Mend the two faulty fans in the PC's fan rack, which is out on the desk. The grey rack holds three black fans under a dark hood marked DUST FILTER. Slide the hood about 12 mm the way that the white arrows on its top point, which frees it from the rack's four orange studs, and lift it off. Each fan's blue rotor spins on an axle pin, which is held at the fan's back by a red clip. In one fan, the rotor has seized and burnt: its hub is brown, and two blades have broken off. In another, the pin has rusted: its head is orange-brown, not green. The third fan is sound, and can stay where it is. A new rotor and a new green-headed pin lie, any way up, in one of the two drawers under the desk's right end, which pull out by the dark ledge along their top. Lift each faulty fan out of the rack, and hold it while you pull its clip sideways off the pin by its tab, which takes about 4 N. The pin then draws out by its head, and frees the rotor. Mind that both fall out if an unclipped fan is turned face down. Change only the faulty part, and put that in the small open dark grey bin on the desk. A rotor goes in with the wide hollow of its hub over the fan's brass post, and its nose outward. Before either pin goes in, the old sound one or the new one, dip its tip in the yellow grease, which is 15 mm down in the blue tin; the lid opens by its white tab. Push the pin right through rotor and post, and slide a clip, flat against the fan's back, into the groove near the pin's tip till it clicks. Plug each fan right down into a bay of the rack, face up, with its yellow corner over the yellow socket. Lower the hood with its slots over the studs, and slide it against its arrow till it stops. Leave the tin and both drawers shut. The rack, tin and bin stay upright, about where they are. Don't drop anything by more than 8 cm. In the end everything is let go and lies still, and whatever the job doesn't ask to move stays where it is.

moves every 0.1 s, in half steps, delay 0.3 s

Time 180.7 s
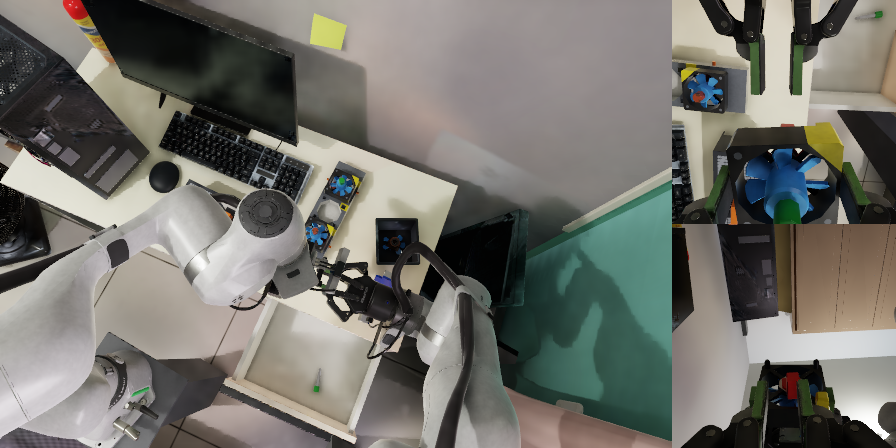C573 R489735291407491536463499407021e529640207 L477725294500600500469500405072e383625228

R514496483
R512496489
R506498495
hold
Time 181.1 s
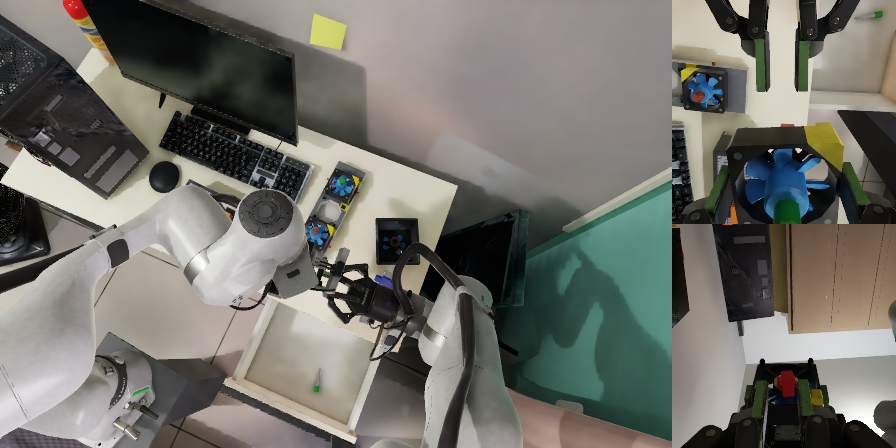C573 R490734289407491535465500406021e530640207 L477725294500600500469500405072e383625228

R496498501
R496498501
R496498501
hold
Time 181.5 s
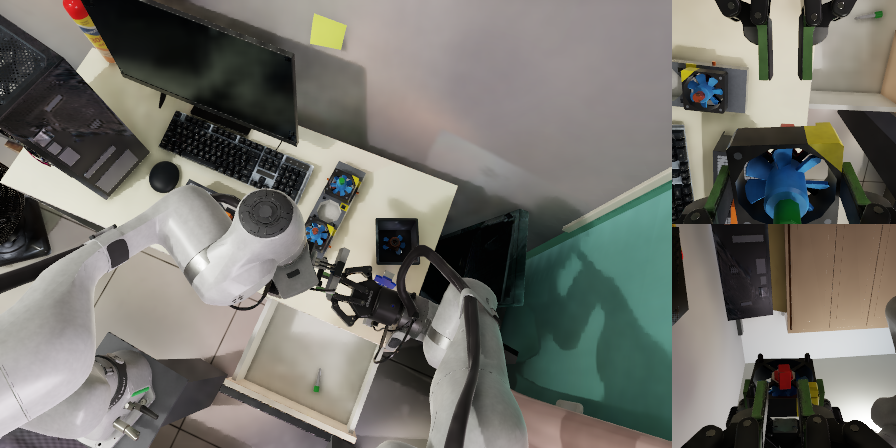C573 R491734288407491534465500406021e531640206 L477725294500600500469500405072e383625228

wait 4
R516502497
R530504491
R573508474 L504508514501488498490
R610510463 L509518530501476498490
R641506451497502495500 L525540567501448498490
R654504449495502490500 L539560602501424498490
R650490448487500473500 L556578630500408500490
